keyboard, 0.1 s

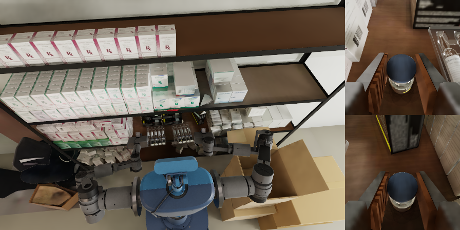R 206 1224 677, 1 58 82, 100 1 -1, 21. L -264 1221 644, -8 58 81, 99 -1 11, 21. Camera 1278, -1 83 56, 100 1 0

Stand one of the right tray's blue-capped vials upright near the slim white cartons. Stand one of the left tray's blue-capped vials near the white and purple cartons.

R> a4 f1 w3 x6 L> d3 w5 x6
